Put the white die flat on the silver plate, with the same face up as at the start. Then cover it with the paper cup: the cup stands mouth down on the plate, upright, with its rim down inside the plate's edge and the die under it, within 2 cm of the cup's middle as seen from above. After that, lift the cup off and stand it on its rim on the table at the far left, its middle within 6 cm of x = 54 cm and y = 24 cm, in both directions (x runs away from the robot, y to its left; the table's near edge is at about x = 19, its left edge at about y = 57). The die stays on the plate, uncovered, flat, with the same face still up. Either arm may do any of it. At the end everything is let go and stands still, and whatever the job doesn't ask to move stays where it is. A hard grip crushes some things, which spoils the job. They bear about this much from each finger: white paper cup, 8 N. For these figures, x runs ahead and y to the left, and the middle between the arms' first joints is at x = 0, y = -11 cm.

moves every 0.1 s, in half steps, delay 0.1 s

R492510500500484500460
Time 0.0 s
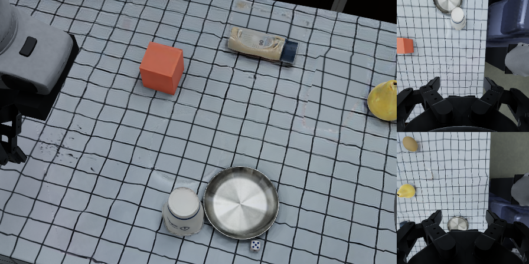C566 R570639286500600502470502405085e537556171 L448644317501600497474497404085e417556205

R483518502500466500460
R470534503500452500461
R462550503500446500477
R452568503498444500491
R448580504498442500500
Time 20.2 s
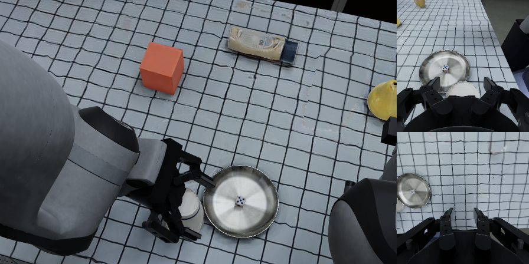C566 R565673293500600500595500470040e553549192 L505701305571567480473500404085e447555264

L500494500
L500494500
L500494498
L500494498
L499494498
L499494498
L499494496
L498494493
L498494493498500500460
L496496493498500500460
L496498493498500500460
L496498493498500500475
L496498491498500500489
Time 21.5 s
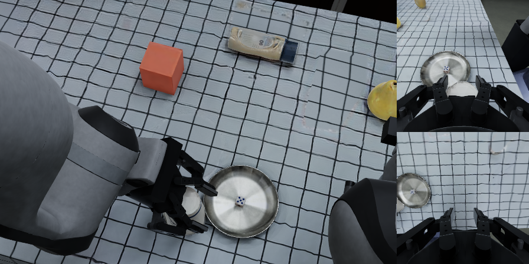C566 R565673293500600500595500470040e553549192 L505700305572567481473500404049e447555264

L496498493
L497498495
L499498498
hold
hold
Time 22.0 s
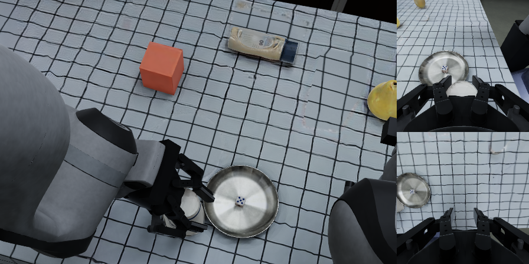C566 R565673293500600500595499470040e553549193 L505700304572567480474500404044e446554263

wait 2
L495488497
L487476495
L489452495
L489428495
L521432505
L551446512
L561468512
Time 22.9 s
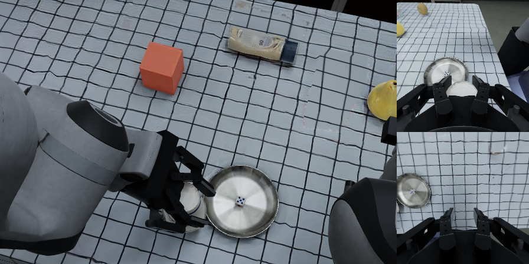C566 R565673294500600500595499470040e553549193 L506691305573565480474500403044e440552259

L575494514501502506500
L580510519500500508500
L581518523498500508500
L561526521498498508500
L552534523498498508500
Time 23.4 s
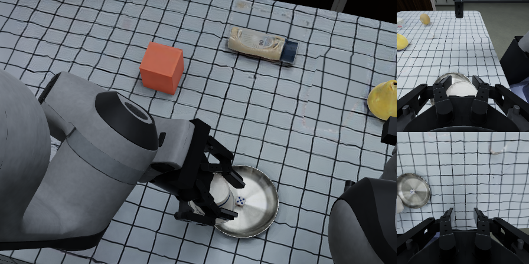C566 R565673294500600500595499470040e553549193 L517685306573565480472501404044e440551256

L546538523499496506500
L546536521499496506500
L544534521499496506500
L541532518499498506500
L537530517499498506500
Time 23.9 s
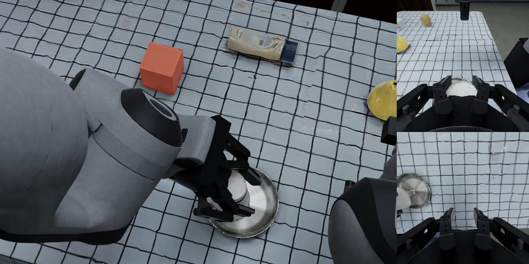C566 R565673294500600500595499470040e553549193 L524687307573565480472501404044e445553258

L535530517499496506500
L533530516499496506500
L534530514499496506500
L530530513499496506500
L524528512499496506500
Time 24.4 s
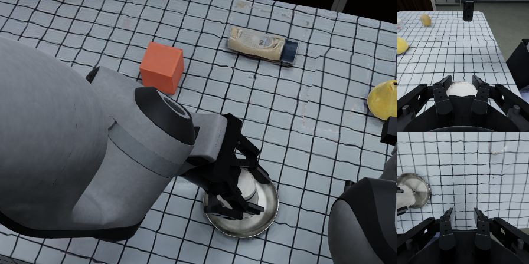C566 R565673294500600500595499470040e553549193 L527687308573565480472501404044e447554260

L520528513499496506500
L516526512499496506500
L516524512501496506500
L516524510501496506500
L515522508
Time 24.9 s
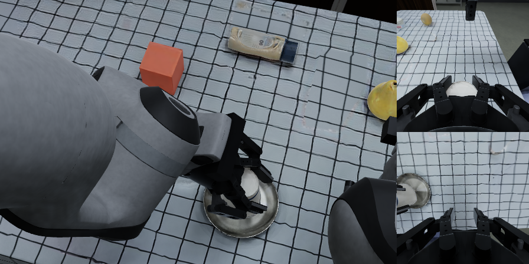C566 R565673294500600500595499470040e553549193 L528688309573566480473501404044e449554260

L511518505
L505512505
L499504506
L497496503
L495492503
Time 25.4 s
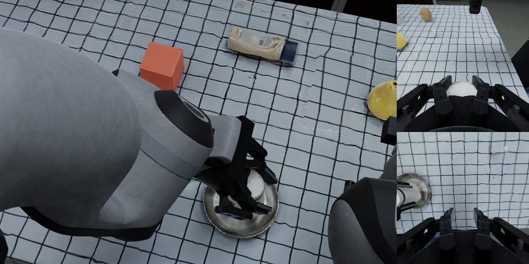C566 R565673294500600500595500470040e553549193 L530692310571568481474500403044e453556262

L496490501
L496492499
L497492497
L499492496
L499492496
L499492496
L497492495
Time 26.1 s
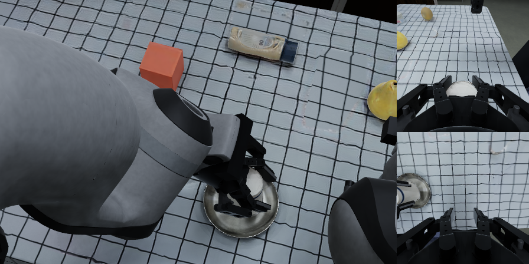C566 R565673294500600500595500470040e553549193 L530692311571567481474500403044e452556262

L498494493
L496498493
L496500493
L497502495
hold
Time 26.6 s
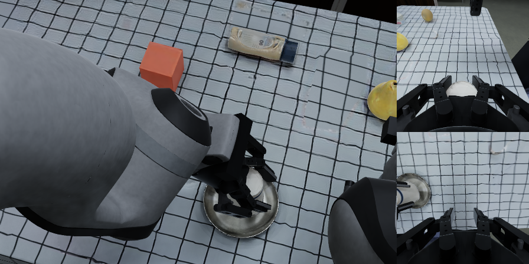C566 R565673294500600500595500470040e553549193 L530691310572567481474500403044e452556262

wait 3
L502514500
L502524500
L502528500
L502536500
L501540502
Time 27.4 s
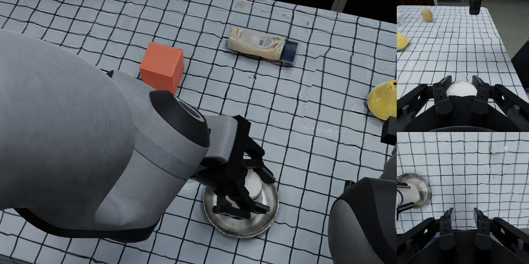C566 R565673294500600500595500470040e553549193 L529692310572567481475500403044e452556262

L503542503
L505542505
L507542506
L508540508
L510536511
